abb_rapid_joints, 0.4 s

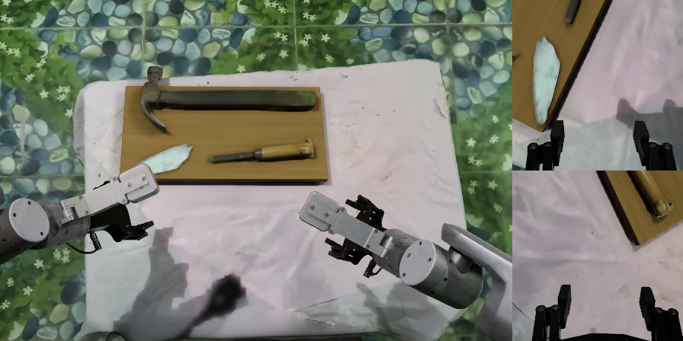R joints 17 60 -61 -115 27 42 5, 329 -161 159, 38 33 -86, 86 -47 20, 60. L joints -23 57 61 -101 -24 31 -25, 364 163 144, 29 -45 -84, -91 -41 -9, 59. Camera 164 -23 1180, 24 0 -97, -1 -100 0
T_ROB_R: MoveAbsJ [17.2,60.0,-61.5,-114.8,26.9,41.5,5.0], vmax, fine, tool0;
T_ROB_R: g_MoveTo 59.7;
T_ROB_L: MoveAbsJ [-23.2,57.1,60.8,-101.3,-24.1,31.0,-24.6], vmax, fine, tool0;
T_ROB_L: g_MoveTo 59.5;

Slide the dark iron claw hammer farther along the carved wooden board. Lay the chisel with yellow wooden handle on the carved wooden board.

T_ROB_R: g_MoveTo 59.9;
T_ROB_L: MoveAbsJ [-14.8,71.0,56.1,-108.1,-32.7,25.1,-20.3], vmax, fine, tool0;
T_ROB_L: g_MoveTo 60.1;
